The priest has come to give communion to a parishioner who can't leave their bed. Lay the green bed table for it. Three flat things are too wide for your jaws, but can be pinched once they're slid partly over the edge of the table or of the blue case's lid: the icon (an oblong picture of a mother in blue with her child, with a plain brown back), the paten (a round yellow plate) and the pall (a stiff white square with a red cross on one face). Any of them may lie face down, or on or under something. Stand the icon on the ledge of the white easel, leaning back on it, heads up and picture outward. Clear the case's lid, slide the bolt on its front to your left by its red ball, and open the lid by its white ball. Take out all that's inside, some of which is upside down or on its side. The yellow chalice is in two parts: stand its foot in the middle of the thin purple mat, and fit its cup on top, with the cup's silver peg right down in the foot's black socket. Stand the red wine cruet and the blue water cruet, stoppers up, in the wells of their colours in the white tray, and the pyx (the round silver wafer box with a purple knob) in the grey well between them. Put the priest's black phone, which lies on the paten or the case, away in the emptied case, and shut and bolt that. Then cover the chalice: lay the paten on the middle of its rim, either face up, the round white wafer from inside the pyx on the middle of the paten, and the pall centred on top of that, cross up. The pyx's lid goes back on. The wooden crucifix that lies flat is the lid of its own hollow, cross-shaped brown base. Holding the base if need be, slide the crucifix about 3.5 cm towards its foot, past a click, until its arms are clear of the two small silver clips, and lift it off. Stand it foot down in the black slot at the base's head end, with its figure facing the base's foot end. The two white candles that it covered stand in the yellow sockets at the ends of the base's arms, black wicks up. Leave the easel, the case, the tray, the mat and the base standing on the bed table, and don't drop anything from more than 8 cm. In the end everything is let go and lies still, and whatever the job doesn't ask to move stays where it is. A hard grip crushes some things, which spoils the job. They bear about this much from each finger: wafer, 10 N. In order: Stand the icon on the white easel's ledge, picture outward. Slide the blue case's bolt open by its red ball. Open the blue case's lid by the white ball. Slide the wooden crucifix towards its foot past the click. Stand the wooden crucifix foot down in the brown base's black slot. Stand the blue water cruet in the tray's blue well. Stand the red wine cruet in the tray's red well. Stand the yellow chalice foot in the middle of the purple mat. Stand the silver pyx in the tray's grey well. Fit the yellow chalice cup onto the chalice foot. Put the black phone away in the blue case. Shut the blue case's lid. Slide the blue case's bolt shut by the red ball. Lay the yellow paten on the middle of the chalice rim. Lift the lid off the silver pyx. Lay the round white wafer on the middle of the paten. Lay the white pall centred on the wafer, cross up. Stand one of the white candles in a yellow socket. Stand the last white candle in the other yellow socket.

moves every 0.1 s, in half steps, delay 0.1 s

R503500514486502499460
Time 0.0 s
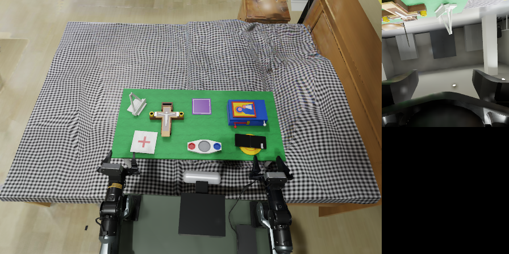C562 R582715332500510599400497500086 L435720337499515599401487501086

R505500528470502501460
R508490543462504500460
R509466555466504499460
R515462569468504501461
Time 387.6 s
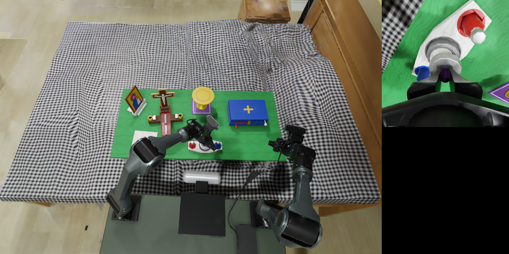C562 R608727347517586549406499533056 L527759368528593523438499578012

hold
L504504498
L508508497
L508506497
L506506499
L504508500
L502508498
L502516498
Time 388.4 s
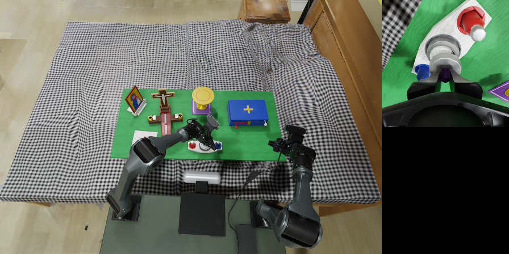C562 R608727347517586549406499533056 L527758369529593523438499578012

L504522498
L504522498
L504520498
L504514498
L504514498
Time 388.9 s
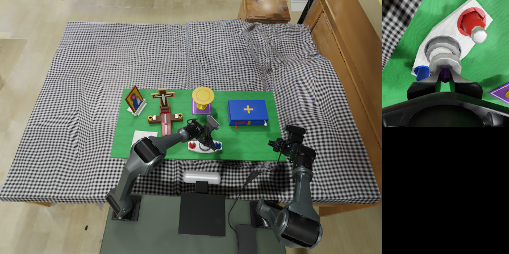C562 R608727347517586549406499533056 L527759369528593523437500578012

L502514498
L502514498
L502512496
L500512496
L500512496
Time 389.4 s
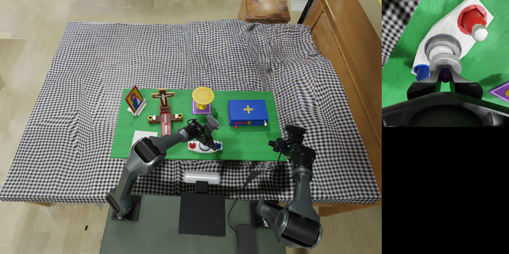C562 R608727347517586549406499533056 L528759369529593524438499578012

L498512496
L500500498
L500488500500500500500
L500490500
L500492500
L500492500
L500492500
L500492500
L500492500
L500494500
L500494502
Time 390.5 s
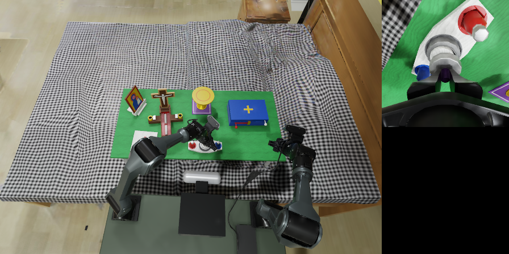C562 R608727347517586549406499533056 L528759369528593524438499578012

L500494502
L500494502
L500496502
L500496502
L500496502
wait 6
L498472500
L494448499
L465426495500494500500
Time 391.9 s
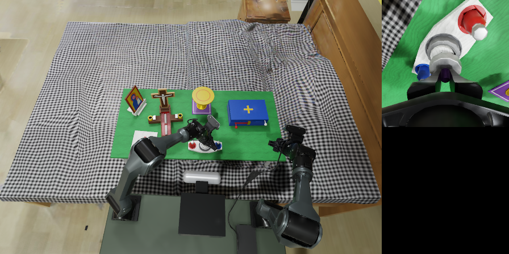C562 R608727347517586549406499533056 L528757369528593524438499578012

L435418492500488500500
L413442491498484500500
L404468489496480502500
L404490487496480504500
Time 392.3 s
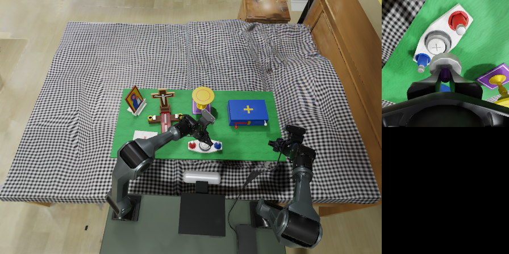C562 R608727347517586549406499533056 L519743368529592527434499575012

L435502490496486504500
L435508492496488502500
L427512491496486502500
L415514490496484502500
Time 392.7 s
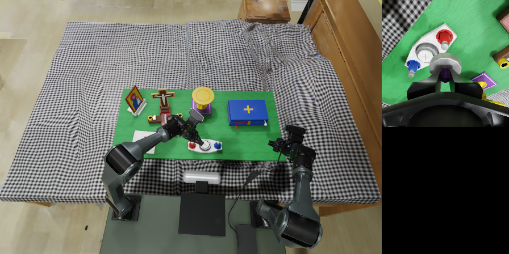C562 R608727347517586549406499533056 L507740366525593528428499569012

L441514494498488500500
L441518496500488500500
L433522495498486500500
L425524493498484500500
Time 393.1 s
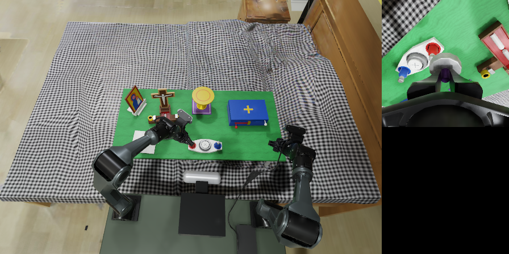C562 R608727347517586549406499533056 L496739364523592530423499564012

L439524496498488502500
L451522497498490502500
L457522496496492502500
L459522496496492502500
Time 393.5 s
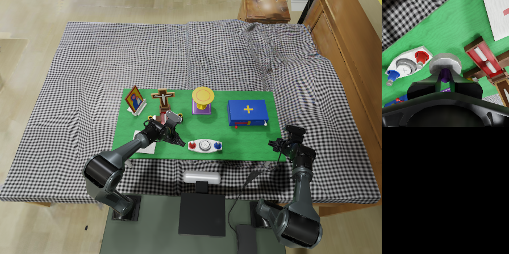C562 R608727347517586549406499533056 L486739363521592532418499557012

L462524498496494502500
L470524497496494502500
L476524498
L482524498
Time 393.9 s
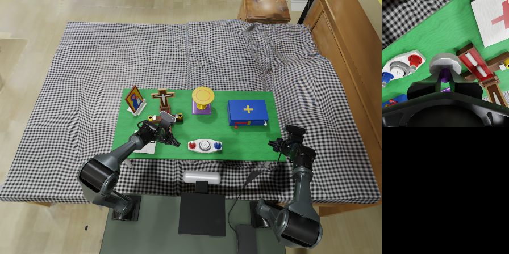C562 R608727347517586549406499533056 L480739362520592533416499554012

L482526498496496500500
L482526498496496500500
L482526498494496501500
L490524499494496501500
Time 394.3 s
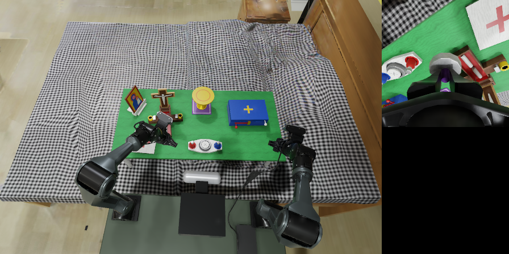C562 R608727347517586549406499533056 L477739362519592534415499553012

L496524498494498501500
L498526496494498501500
L498526496494500501500
L500526498494500501500
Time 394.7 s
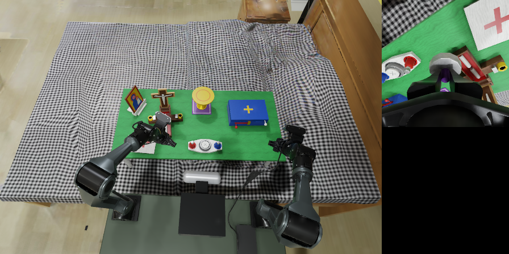C562 R608727347517586549406499533056 L476739362520592534415499552012

L500526498
L500524500
L500520500
L500514500
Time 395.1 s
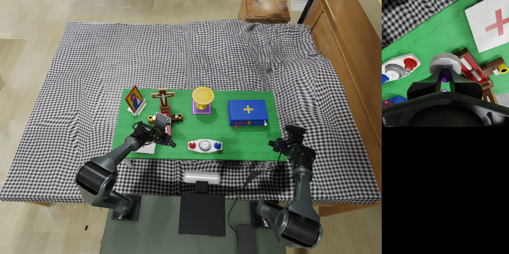C562 R608727347517586549406499533056 L476741362520592533415500552012

L500506500
hold
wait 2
R480488506510492497500
R459474512521484492500
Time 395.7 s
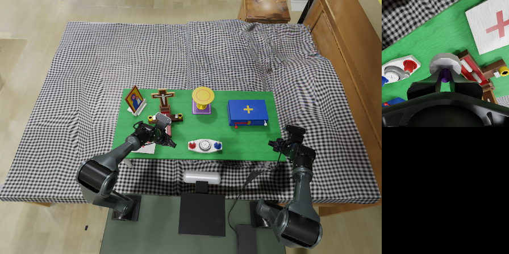C562 R608727347517586549406499533056 L476742362519593532415500552012

R435472516527474489500
R422478522529470491500
R441486518522478494500
R439492518518478496500
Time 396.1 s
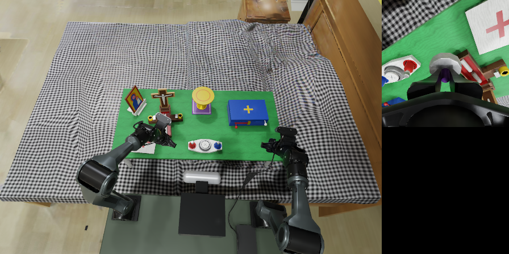C562 R598723350513578561402500520056 L476742362519593532415500552012

R434496521518474496500
R438498520516476496500
R434502521516474498500
R428504523516474498500
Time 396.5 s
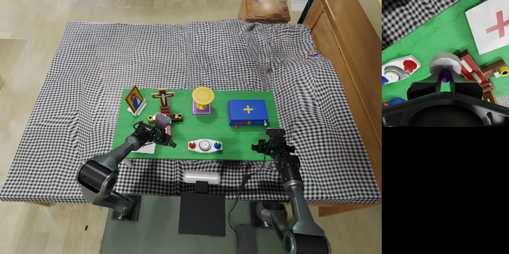C562 R587724352504574567400501505056 L476742362519593532415500552012

R428506523514474499500
R424510526512474501500
R422516526508474501500
R420518526508472501500
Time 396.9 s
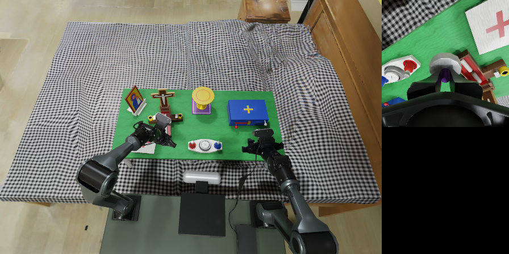C562 R575725355494570571401501490056 L476742362519593532415500552012

R420522524506474501500
R418524524506474501500
R420524524506476501500
R420526524506478501500
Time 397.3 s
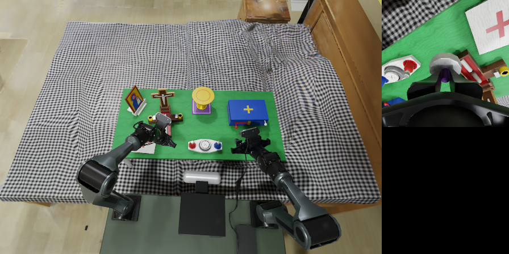C562 R562730358483570569403501475056 L476742362519593532415500552012

R420526526506478501500
R420522526506478503500
R420520526506480503500
R418520528507480505500
